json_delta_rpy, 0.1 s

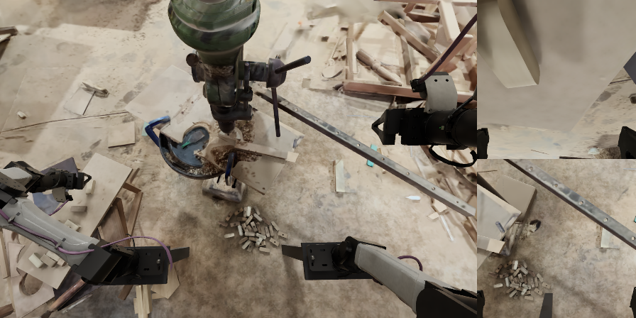R 280 -356 310, 50 1 -86, 1 -100 0, 90. L 317 660 -168, 41 -9 -91, 17 98 -2, 82. Camera 58 1 718, 35 -2 -94, -2 -100 1

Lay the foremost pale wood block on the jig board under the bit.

{"left": {"position": {"x": -10.9, "y": -6.1, "z": -4.5}, "rotation": {"roll": 0.1, "pitch": 2.3, "yaw": 0.6}, "grip": 0.78}}
